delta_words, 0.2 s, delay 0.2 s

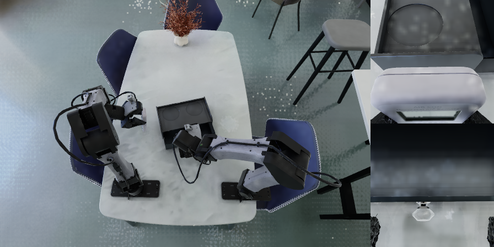R 26 822 366, -9 84 53, 98 -3 21, 91. L -199 759 469, 76 63 16, 20 1 -98, 50. Camera 871, -1 87 50, 100 1 0

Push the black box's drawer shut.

R left 13 down 11 away 43 ccw 1 tipleft 1 open 1 L right 25 down 9 away 8 ccw 1 close 11
